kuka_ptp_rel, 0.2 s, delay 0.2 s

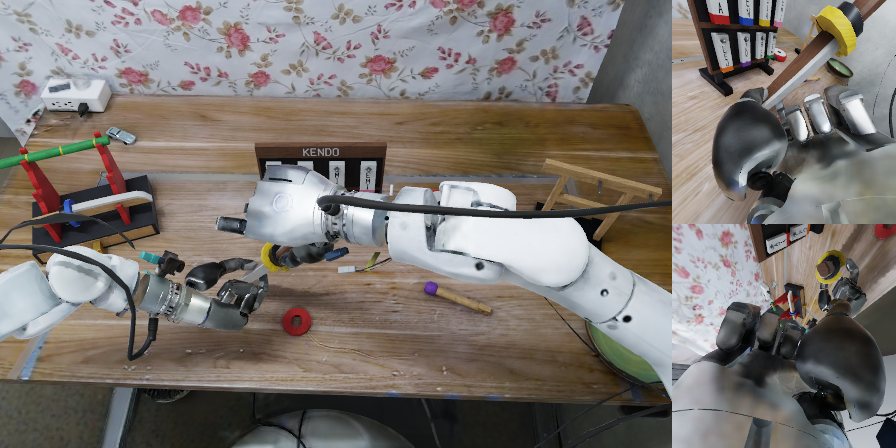R joints -24 -55 -34 -144 -40 16 38, 395 62 324, 19 38 -90, -38 -82 -43, 65, tips 23 -121 250, 23 -200 249, 29 -143 144, 51 -138 138, 63 -148 117. L joints 31 73 53 -111 167 15 46, 469 101 117, 77 -62 -13, -60 -65 -47, 11, tips -40 158 226, -39 180 226, -14 157 133, 6 160 130, 24 168 117. Camera 32 -28 877, 57 0 -82, -1 -100 0

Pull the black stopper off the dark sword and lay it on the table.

R: PTP_REL {A1 -9.00, A2 2.68, A3 7.20, A4 2.21, A5 4.58, A6 -1.66, A7 -1.28}
R: GRIP(67.6)
L: GRIP(0.0)
